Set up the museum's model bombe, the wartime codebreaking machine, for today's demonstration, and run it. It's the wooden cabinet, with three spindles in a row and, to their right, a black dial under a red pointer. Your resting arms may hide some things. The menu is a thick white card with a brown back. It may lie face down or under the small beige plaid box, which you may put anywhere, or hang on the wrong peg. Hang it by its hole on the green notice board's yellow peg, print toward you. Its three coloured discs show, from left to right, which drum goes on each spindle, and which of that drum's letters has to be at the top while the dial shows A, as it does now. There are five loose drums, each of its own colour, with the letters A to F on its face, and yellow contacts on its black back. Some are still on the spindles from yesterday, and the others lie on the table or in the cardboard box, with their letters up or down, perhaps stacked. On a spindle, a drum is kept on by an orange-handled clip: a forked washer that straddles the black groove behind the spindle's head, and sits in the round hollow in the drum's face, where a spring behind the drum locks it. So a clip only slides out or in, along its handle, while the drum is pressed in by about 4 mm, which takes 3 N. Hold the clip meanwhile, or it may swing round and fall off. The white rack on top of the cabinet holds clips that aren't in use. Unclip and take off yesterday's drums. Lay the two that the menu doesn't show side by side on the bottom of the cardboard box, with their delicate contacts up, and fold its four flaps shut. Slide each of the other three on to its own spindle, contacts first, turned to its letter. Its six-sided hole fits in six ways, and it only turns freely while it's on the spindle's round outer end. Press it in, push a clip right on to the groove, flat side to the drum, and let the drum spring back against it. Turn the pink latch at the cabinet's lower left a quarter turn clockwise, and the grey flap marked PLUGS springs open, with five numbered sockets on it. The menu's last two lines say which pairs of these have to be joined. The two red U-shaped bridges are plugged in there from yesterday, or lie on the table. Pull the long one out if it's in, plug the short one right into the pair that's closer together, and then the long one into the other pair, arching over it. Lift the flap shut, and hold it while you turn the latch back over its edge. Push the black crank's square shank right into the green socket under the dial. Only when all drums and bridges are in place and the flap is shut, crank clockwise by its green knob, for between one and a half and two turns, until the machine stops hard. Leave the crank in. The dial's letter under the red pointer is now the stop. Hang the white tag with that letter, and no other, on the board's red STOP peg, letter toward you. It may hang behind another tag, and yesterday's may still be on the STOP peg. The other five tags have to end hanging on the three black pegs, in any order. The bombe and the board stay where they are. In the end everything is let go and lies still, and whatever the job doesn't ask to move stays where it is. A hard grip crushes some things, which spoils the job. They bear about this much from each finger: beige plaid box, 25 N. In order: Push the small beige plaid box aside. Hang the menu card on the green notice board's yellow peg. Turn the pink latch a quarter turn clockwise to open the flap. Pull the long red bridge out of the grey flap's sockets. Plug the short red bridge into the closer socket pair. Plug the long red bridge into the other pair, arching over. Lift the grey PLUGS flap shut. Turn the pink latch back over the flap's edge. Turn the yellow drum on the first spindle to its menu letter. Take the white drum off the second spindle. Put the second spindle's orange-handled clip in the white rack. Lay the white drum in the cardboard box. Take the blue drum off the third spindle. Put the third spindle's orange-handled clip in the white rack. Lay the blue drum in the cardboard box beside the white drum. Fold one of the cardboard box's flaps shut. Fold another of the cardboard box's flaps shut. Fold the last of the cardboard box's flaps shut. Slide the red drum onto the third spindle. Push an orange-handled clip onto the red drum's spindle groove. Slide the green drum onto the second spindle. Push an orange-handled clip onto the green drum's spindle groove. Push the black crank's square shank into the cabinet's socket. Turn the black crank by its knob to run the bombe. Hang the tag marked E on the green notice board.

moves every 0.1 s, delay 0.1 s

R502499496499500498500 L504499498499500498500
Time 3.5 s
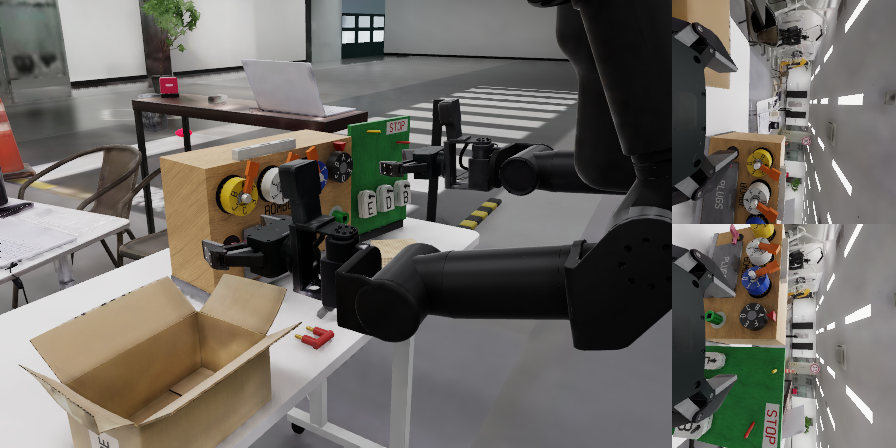C520 R524570544413509549549496587107e637546464 L457572441419502559559496580107e572547369

R505499492498501497500 L507498497497500496500
R511496482495502493500e526493498 L515495493494499492500e509491469
R515496474492502490500e534489498 L523493490491499489500e510486459
R517492467492501488500 L529491490489501488500
R519494466491502488500 L529491489490500487500
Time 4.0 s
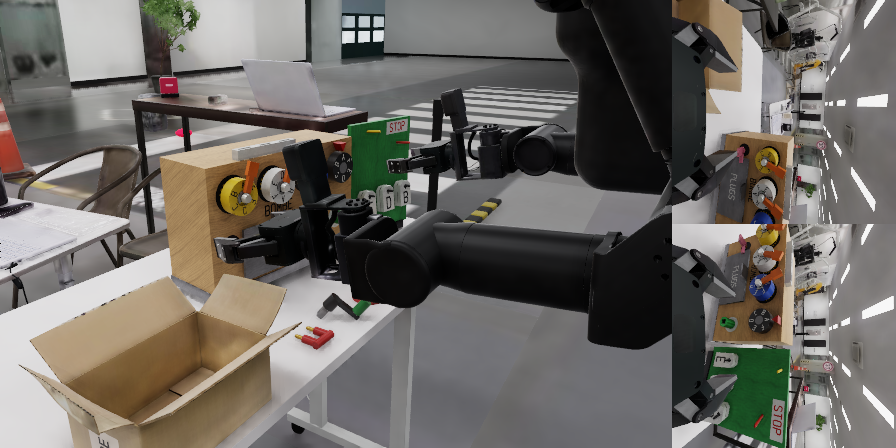C520 R529569537417524551552498585107e646543462 L463571438420520557557496582107e576544359

R512493478494501493500e520492503 L518491492495500493500e499489472
R512495479494502493500e520493510 L518491492494500493500e492489469
R516495473493502489500 L524495490490501488500
R510493478495501493500 L518491495494501493500
R511493479494501493500e507497504 L516491492494500493500e492494484
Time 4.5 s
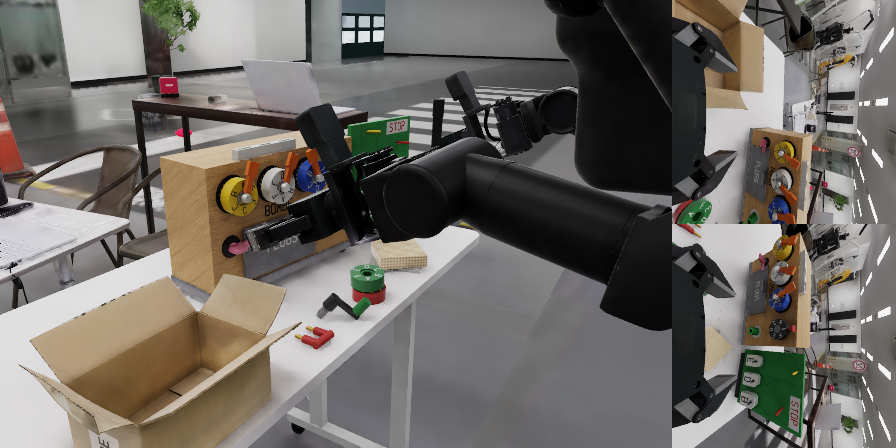C520 R537567525426545550555499583107e654540460 L474568433426542552556497583107e577539347

R517495473491503489500e504499504 L522494488491499488500e489495485
R510492481495501493500 L514490493494500494500
R508492481495501494500 L513490494494500494500
R513495478494502491500 L518494491492500490500e493505505
R509491480494502494500e490504498 L512487494495499494500e490506506
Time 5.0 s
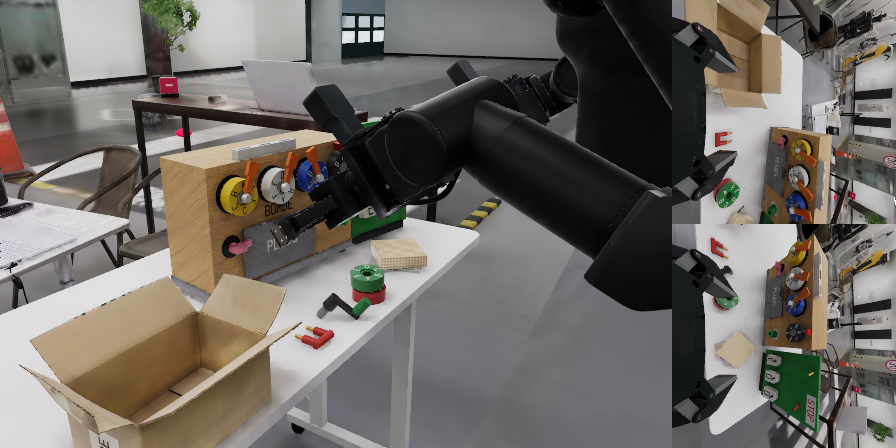C520 R545566514437562546558499581107e653540459 L485567429435562544555498584107e575538345

R507493484495501495500e491504501 L508490493495499496500
R508495492498501495500 L509493495496499495500
R506495491497502497500 L506492496497499496500
R505496492497502497500 L504493497498499497500e491506508
R504496494498501497500e491503499 L503494498499499498500e489504503
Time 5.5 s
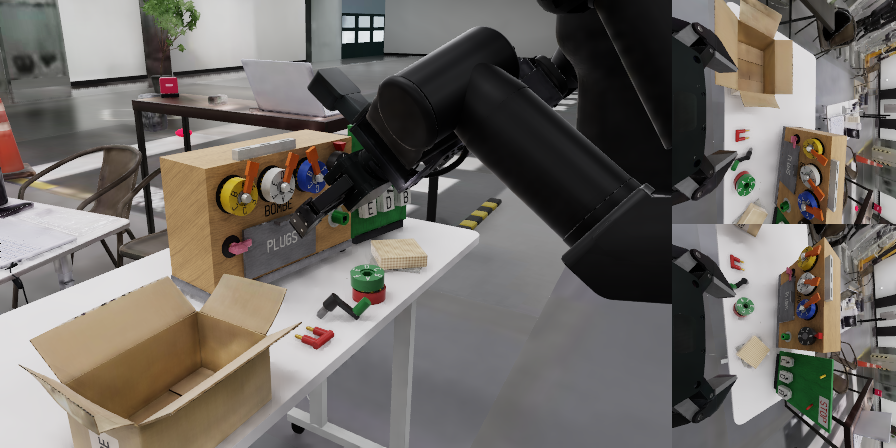C520 R549564506445572542560499580107e648541456 L491564426442572538554499584107e574542352

R502496495498501498500e495503503 L500498495497499498500
R504499499 L503498497498499498500
R504500497499501498500 L502495499499499498500e495505511
R505499494498501497500 L504496498498500498500e491505507
R502498499 L498498497
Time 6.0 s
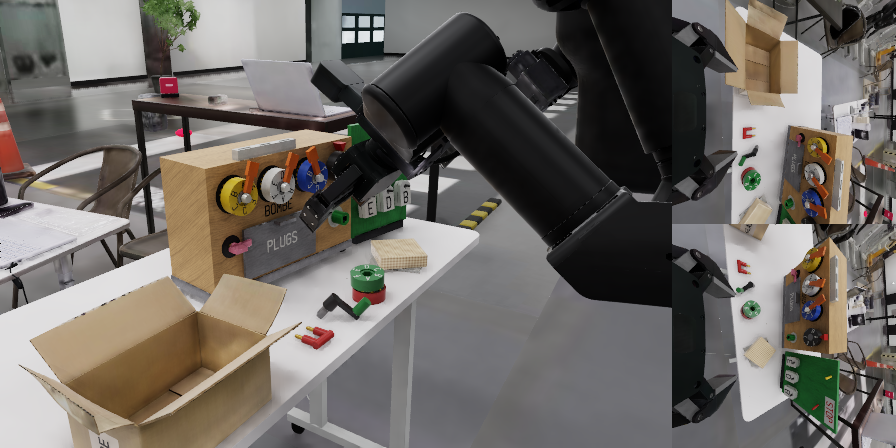C520 R551563503448575540561500579107e645543456 L494563424446576535554500584107e571544356

R501501503
Re502501505 Le496500497
Le496499496
hold
hold
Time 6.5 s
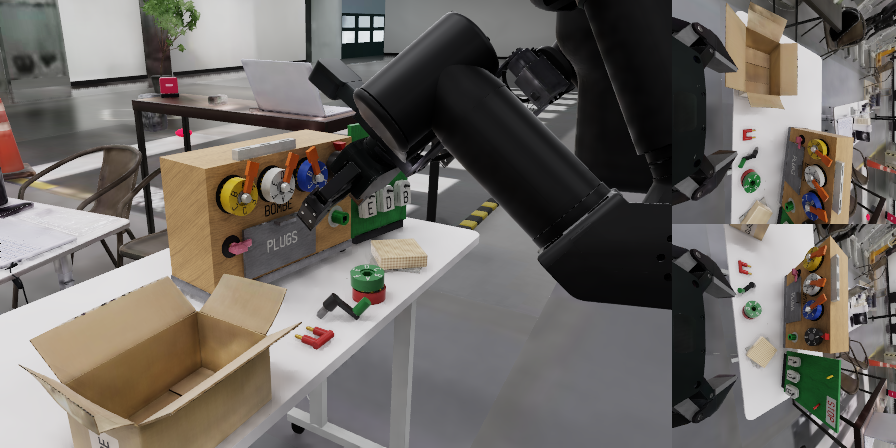C520 R551563503449576540561499579107e644543458 L493562424445576534553500585107e569545357

hold
hold
R494512506500497498477
R488525511500494497477
R485530515501493497483e507502547
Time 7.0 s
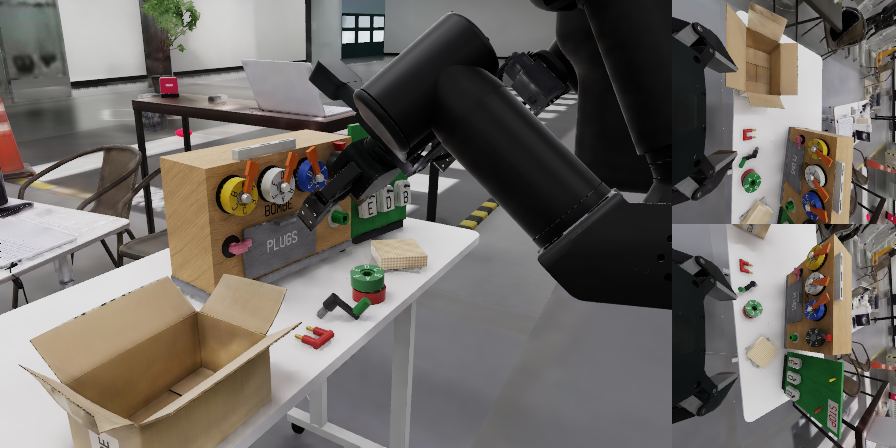C520 R550566504449577539559499580095e644544461 L494563424446577534553500585107e569545357

R491518508501496498500e507500536
R492518509501493496500
R486525510501488494500
R488522511502489494500
R488520510502488494500e495493552
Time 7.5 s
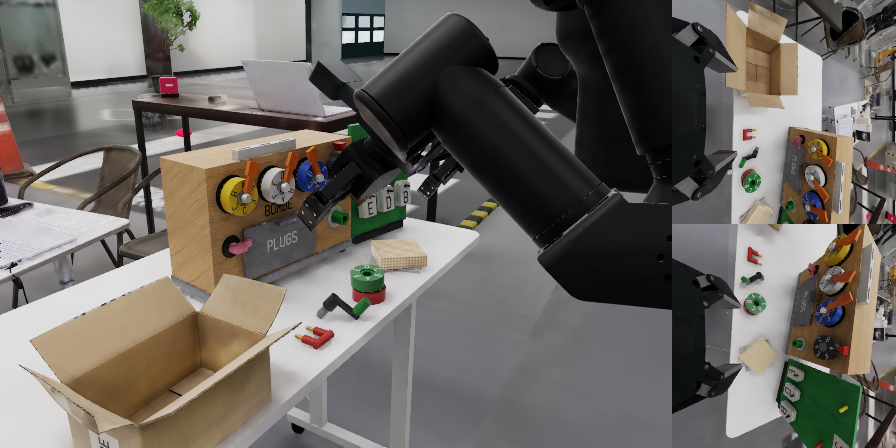C520 R544578510450580532547494588084e644544481 L494562424446577534553500585107e569545356

R488523510501485493500e492488560
R490524516503483491500
R488521512502483491500
R489519511503483491500
R490518511503483492500e480477548
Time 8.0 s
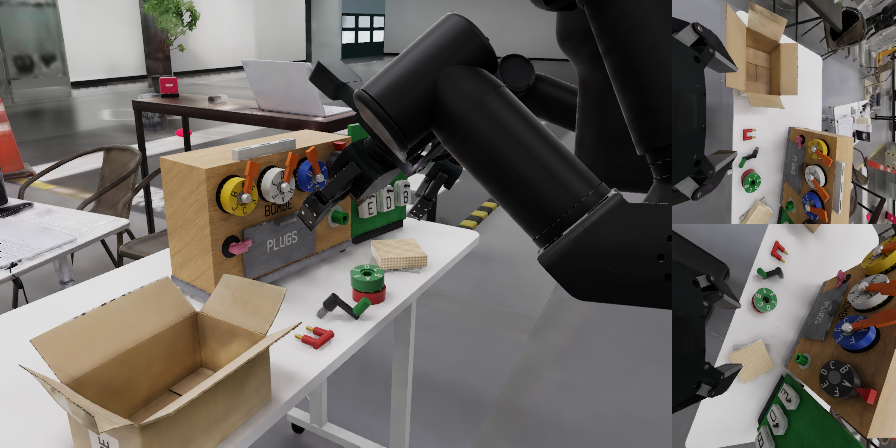C520 R538590514454587520520489597084e638538505 L494562424446577534553500585107e569545356

R491517510502483492500e479474546
R492516511503483491500
R491514511503484492500
R492514509502484492500
R493514510502483492500
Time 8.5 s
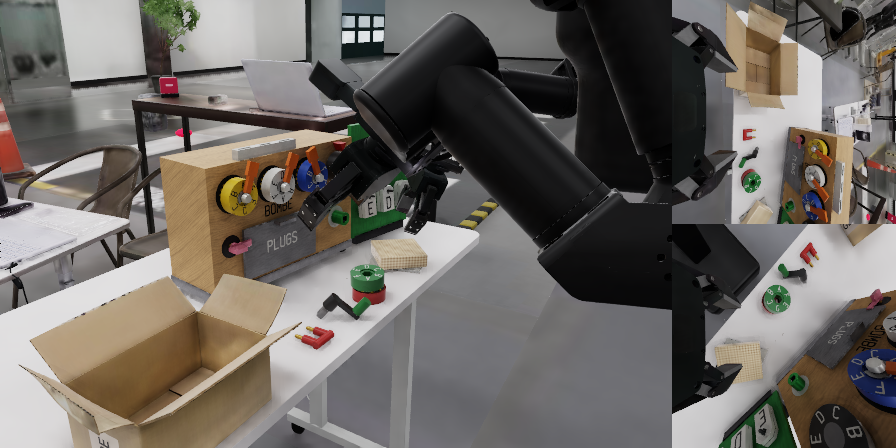C520 R534599518463592509488486598084e627527524 L494562424446577534553500585107e569545356

R493513509503483492500e471476523
R493512510503483491500
R493512510503483491500
R492511509503484492500
R494512507502483492500
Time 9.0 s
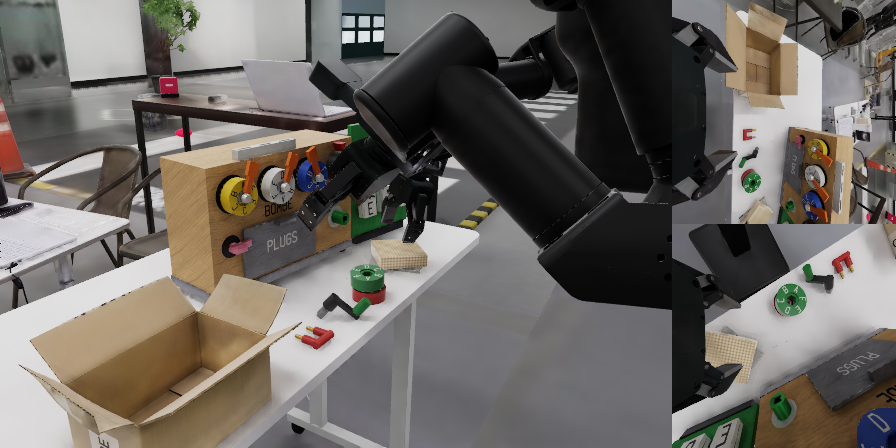C520 R531606521476597502457488589084e613517533 L494562424446577534553500585107e569545356

R494512508502483492500
R495511509503484492500
R496506505502491495500
R497506504501492496500
R498508504501489495500
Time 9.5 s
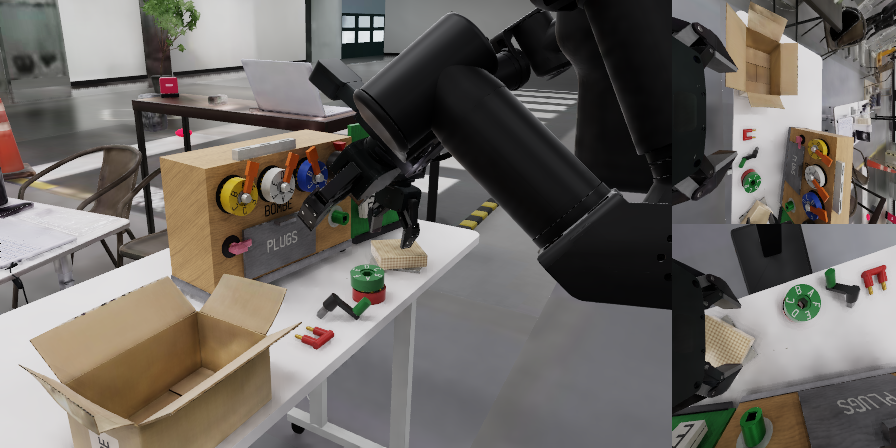C520 R528611524488599499435493576084e601512534 L494562424446577534553500585107e569545356

R498507505502490495500
R499504503501494497500
R499504503501494497500
R499506503501492496500
R498506503501491495500
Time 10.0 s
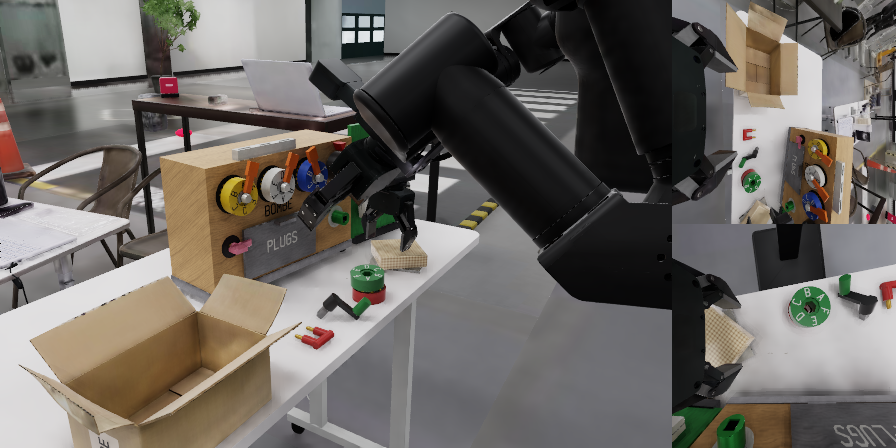C520 R527613525495600499424497565084e596510533 L494562424446577534553500585107e569545356

R498506504501493496500
R499503503501496498500
R501502501
hold
hold
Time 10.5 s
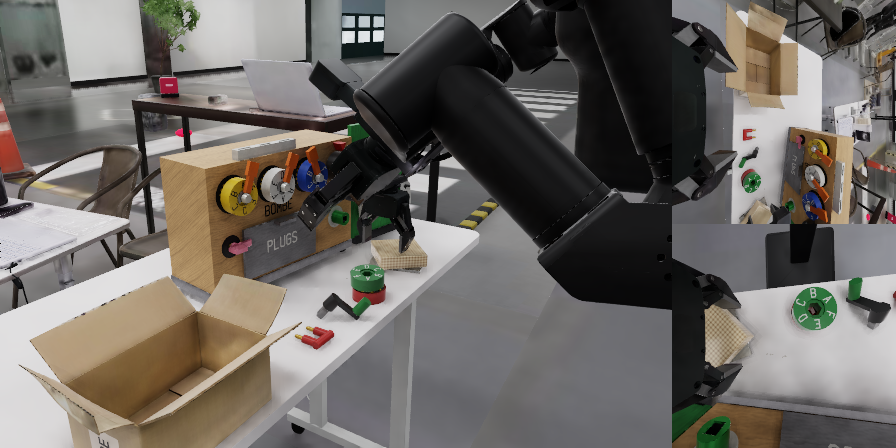C520 R526615526499600500419499559084e592509532 L494562424446577534553500585107e569545356

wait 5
R502513502
R504526505
R507528504
R505524503
R505514504
R507507507
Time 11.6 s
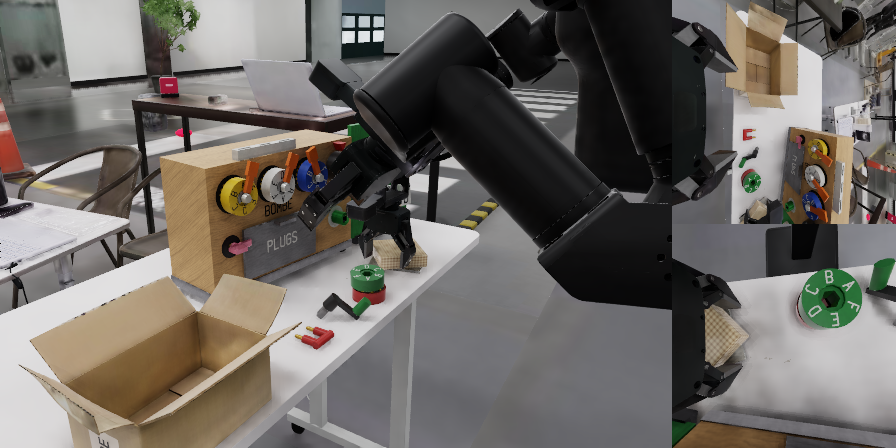C520 R528625528499600500419500558084e591513529 L494563424446577534553500585107e569545356

R508503511
R510501514
R512501516
R512500515
R510500513
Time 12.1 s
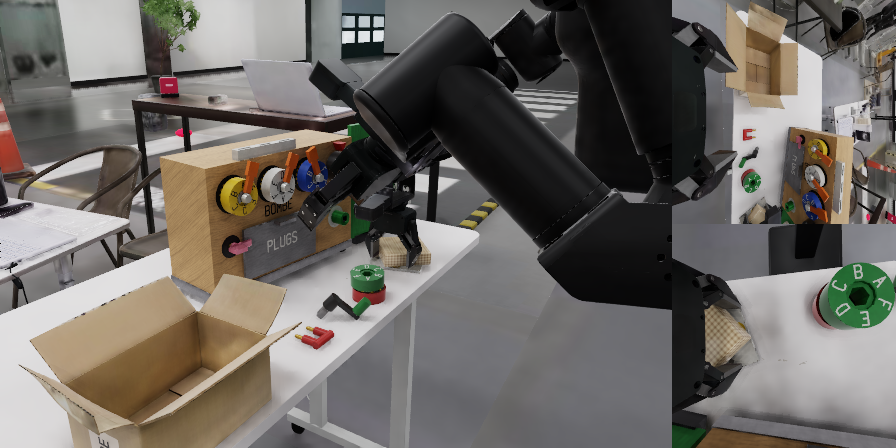C520 R532626533499600500419500558084e594513530 L494563424446577534553500585107e569545356

R506500508
R504500506
R505500507
R506500508
R506500508
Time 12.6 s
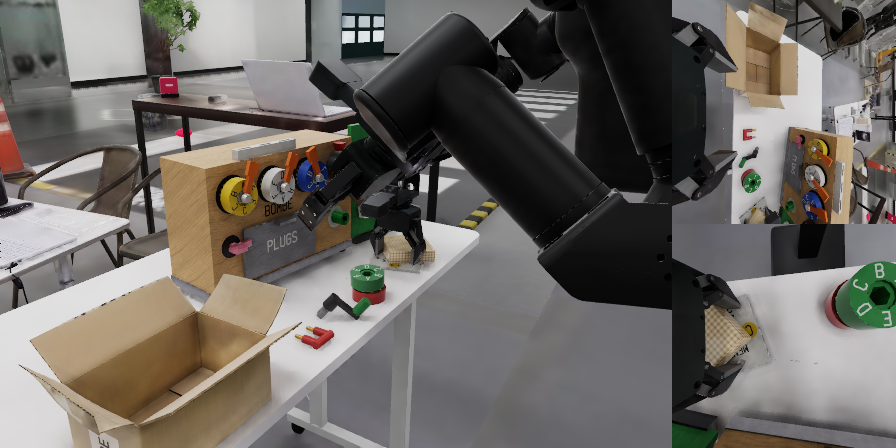C520 R534627537499600500419500558084e596513532 L494563424446577534553500585107e569545356

R505500508
R505499508
R504499506
R502500503
hold
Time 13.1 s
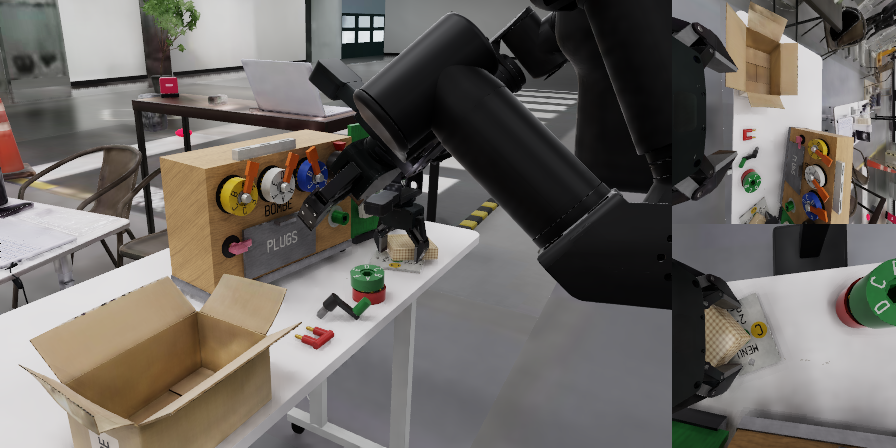C520 R536626540499600500419500558084e598512533 L494563424446577534553500585107e569545356

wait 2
R503500502
R505500505
R510500511
R513500515
R516500519
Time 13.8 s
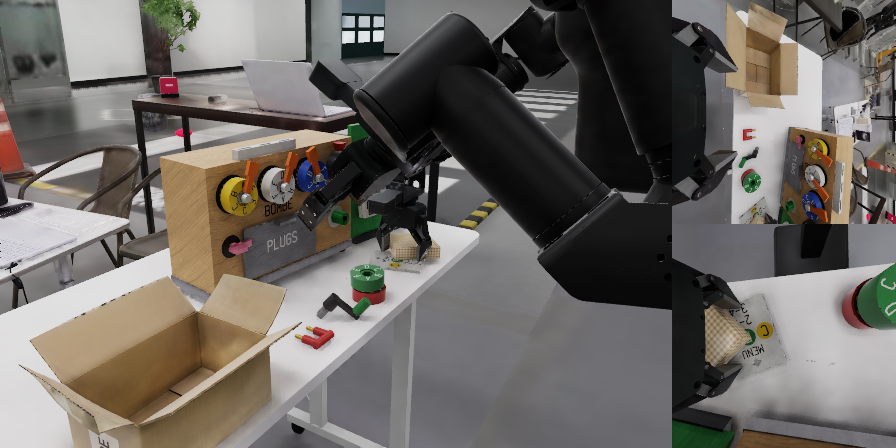C520 R539626543499600500419499558084e599511534 L494563424446577534553500585107e569545356

R517500520
R518500521
R518500521
R517500519
R515501517
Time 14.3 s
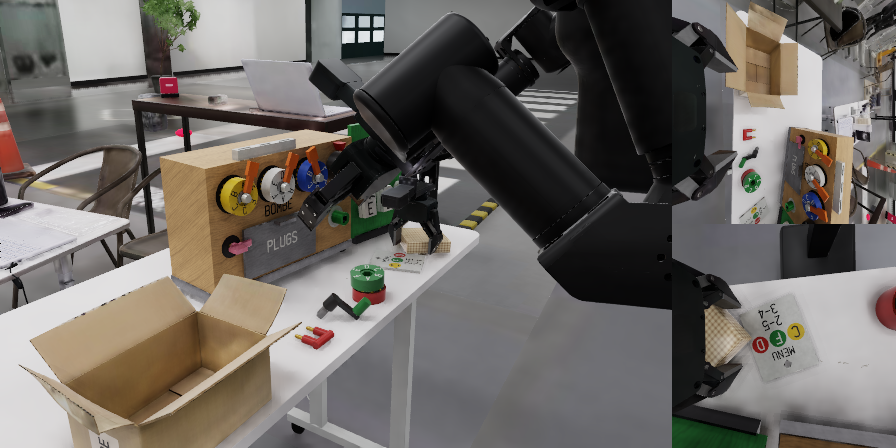C520 R546626552499600500419499558084e605510536 L494563424446577534553500585107e569545356

R512501512
R510500510
R509500509
R508501508
R507501507
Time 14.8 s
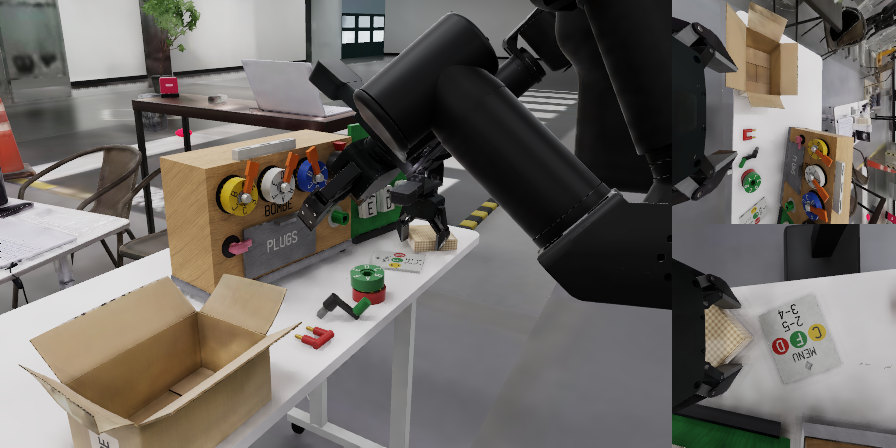C520 R551626558499600500419499558084e608509537 L494563424446577534553500585107e569545356

R506501506
R505500505
R505500504
R506500505
R505500504
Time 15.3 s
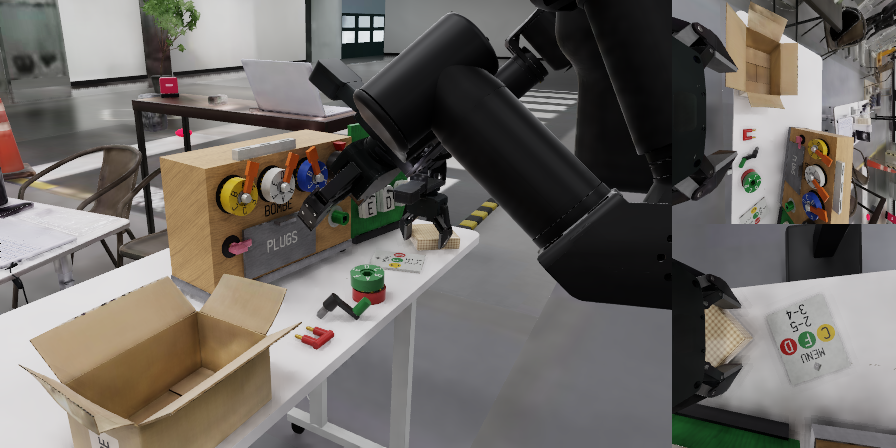C520 R553626560499600500419499558084e609509538 L494563424446577534553500585107e569545356

R503501502
hold
hold
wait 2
R495493493
R490486486
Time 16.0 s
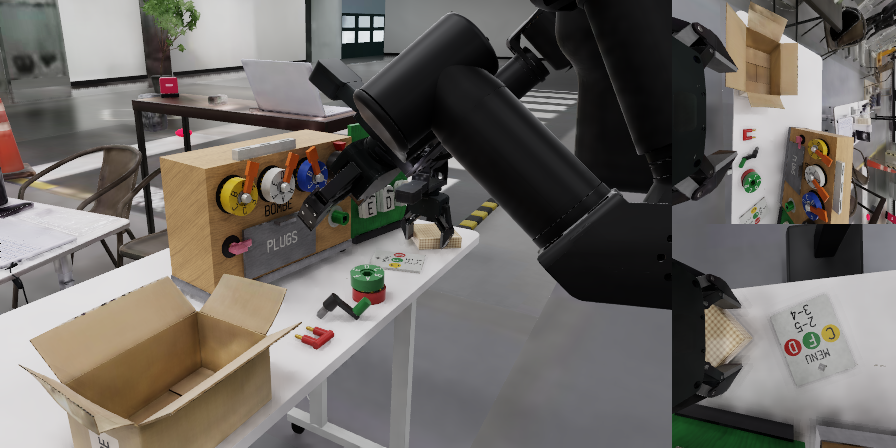C520 R554626560500600500419500558084e609508538 L494563424446577534553500585107e569545356

R486475483499501501500
R487467483
R493475483500508502520
R500488481500514503520
R505497481499516502514
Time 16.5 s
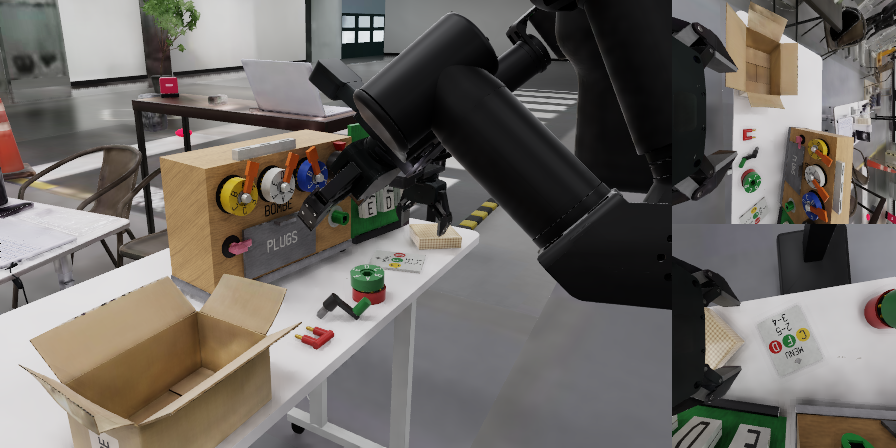C520 R551616552499600500424499565095e613503541 L494563424446577534553500585107e569545356

R505499482499517502500
R502499484499518502500
R501499485499518502500
R498499487499517502500
R497500487499517502500
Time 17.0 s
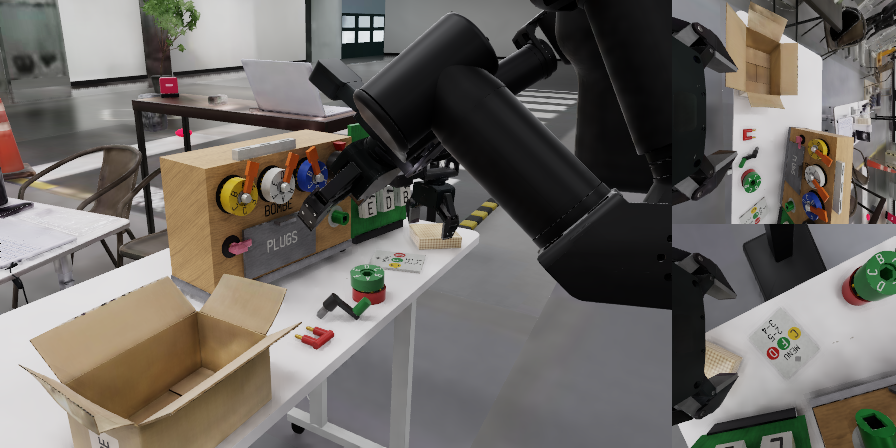C520 R553616544496600500449498586104e616507540 L494563424446577534553500585107e569545356

R495500488499517503500
R494500489499517503500
R492500491499518502500
R490500493499518502500e500520488
R488500495499518502500e499520487
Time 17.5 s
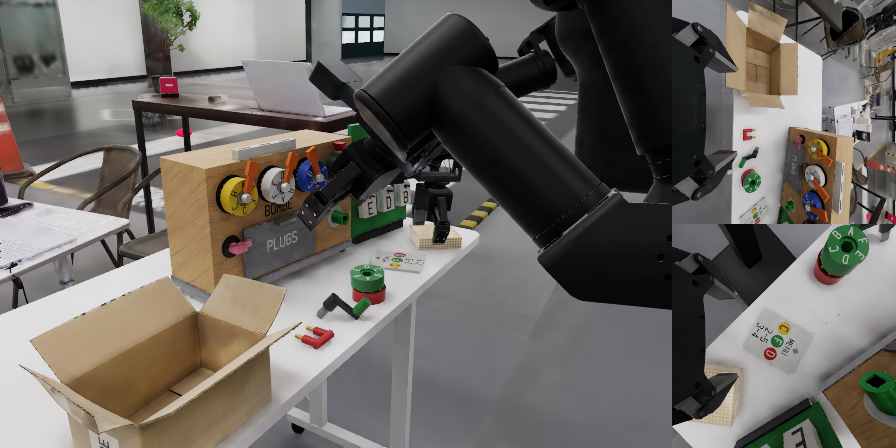C520 R550616539492600501478497598104e617513536 L494563424446577534553500585107e569545356

R488501494498518502500
R486500496498518502500
R485500498499518502500
R483500500499518502500
R484500500499516502500
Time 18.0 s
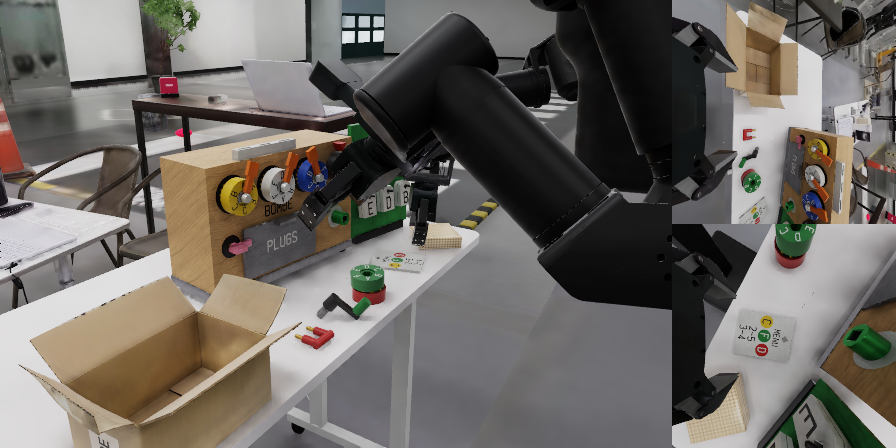C520 R543616537489599503511498599104e614522530 L494563424446577534553500585107e569545356

R488500501499511502500
R493504500499506501500
R495506501499503500500
R496507501500502500500e493497501
R496506502e495497502
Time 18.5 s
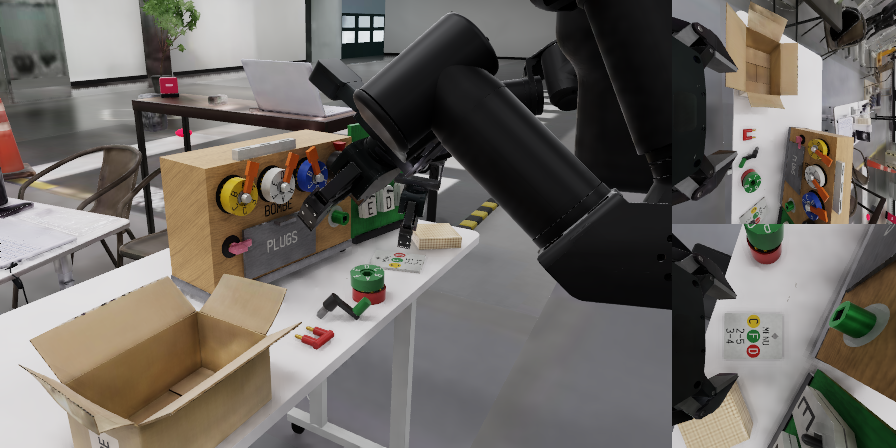C520 R538618536488599503525501597104e611525526 L494563424446577534553500585107e569545356

R498506504501502500500
R497506502
R497505501
R499502500
hold
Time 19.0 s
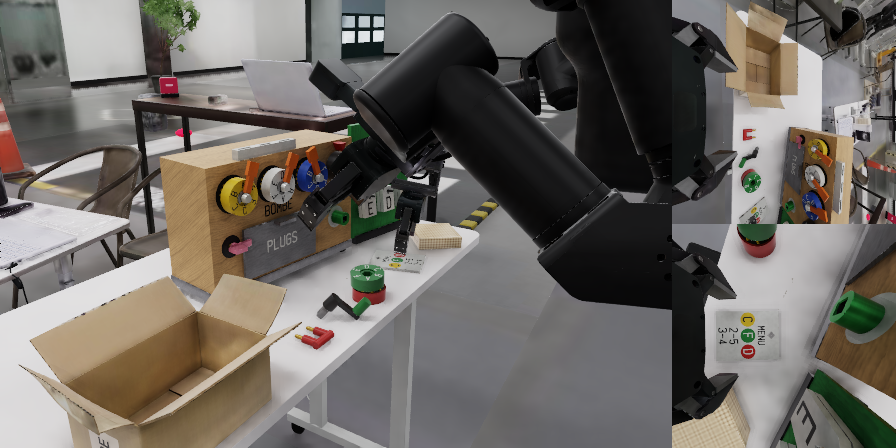C520 R537621537488599504527500596104e609525525 L494563424446577534553500585107e569545356

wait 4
R497510500499501500500
R496521500
R499521499
R500515499
R499511501
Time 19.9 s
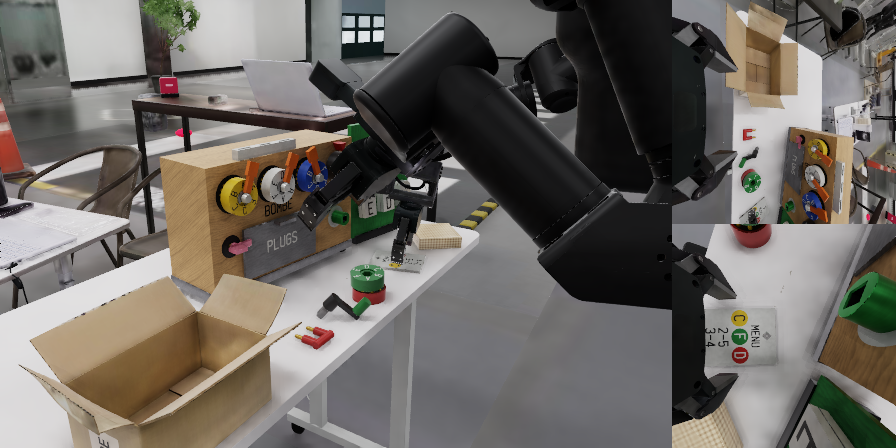C520 R536627537487599503528501596104e605526523 L494563424446577534553500585107e569545356

R499511500
R500506500
R501502500
R501501501500500499492
R501501500500500499492
